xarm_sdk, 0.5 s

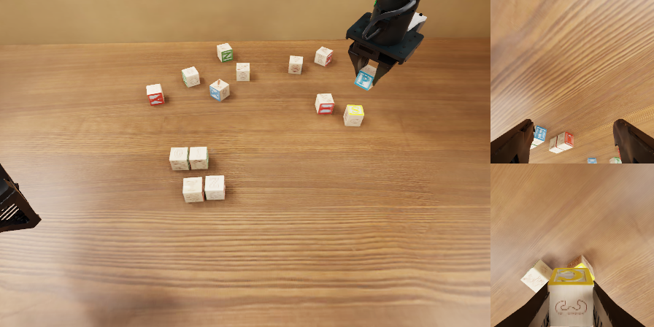R 482 -227 97, 15 -7 -99, -69 -72 -6, 29. L 214 292 110, 16 -19 -97, 70 71 -2, 62. Camera 10 9 442, 62 -1 -79, -2 -100 -1
right.set_servo_cartesian([481.6, -227.0, 97.1, -176.5, -9.0, -44.4])
right.set_gripper_position(272)
left.set_servo_cartesian([214.4, 291.8, 110.1, -178.9, 14.3, 135.7])
left.set_gripper_position(574)

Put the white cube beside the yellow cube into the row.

right.set_servo_cartesian([430.6, -129.8, 107.1, -174.4, -6.2, 6.4])
right.set_gripper_position(164)
left.set_servo_cartesian([214.3, 291.7, 109.9, -178.9, 14.3, 135.8])
left.set_gripper_position(581)
